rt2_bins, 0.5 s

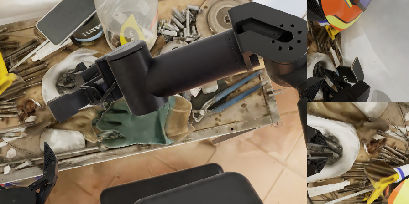R 415 178 44, 29 45 -84, 88 21 42, 21. L 286 290 175, 95 -12 -27, -14 -99 -4, 103. Camera 167 27 1034, 16 -3 -99, -21 -98 0

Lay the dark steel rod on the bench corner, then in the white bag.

0 117 111 160 128 129 129 169 128 128 128 128 128 128 0
